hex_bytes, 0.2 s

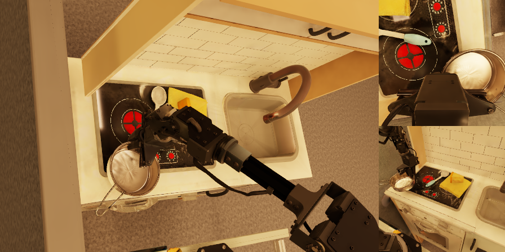R 318 636 192, 2 100 -2, -2 -2 -100, 7. Camera 700, 54 78 31, 82 -57 0

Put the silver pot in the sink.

7F18027FC800800800FFF
